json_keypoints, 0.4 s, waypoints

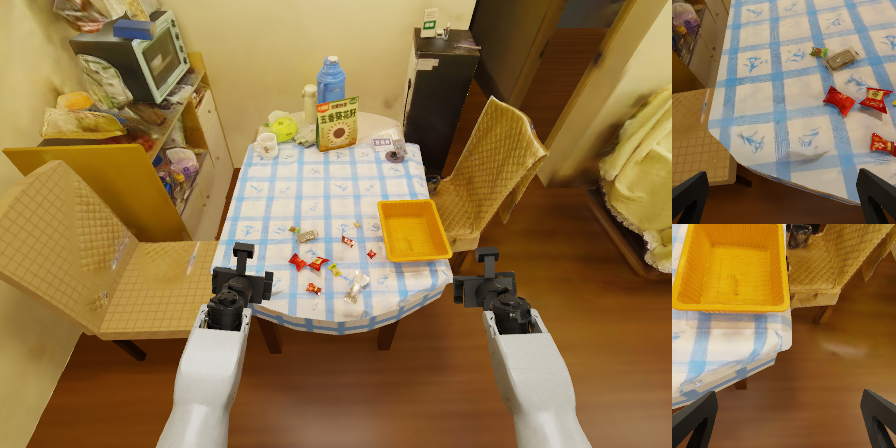R 600 -292 240, 79 -10 -61, -1 -99 15, 89. L 609 277 243, 81 6 -59, -4 -99 -15, 89. Base. Head 0 49. Camera 157 58 953, 66 0 -75, 0 -100 0
{"right": {"points": [505.7, -280.7, 312.6, 600.7, -238.3, 231.6, 599.8, -346.4, 247.6]}, "left": {"points": [512.4, 270.7, 313.0, 607.2, 223.4, 234.5, 611.5, 331.5, 250.8]}, "base": [0.0, 0.0, 0.000], "head": [0.000, 0.851]}

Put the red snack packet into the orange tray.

{"right": {"points": [505.6, -280.7, 312.4, 600.7, -238.3, 231.6, 599.8, -346.4, 247.6]}, "left": {"points": [512.4, 270.6, 312.6, 607.1, 223.3, 233.9, 611.5, 331.4, 250.4]}, "base": [18.6, -8.1, 0.000]}
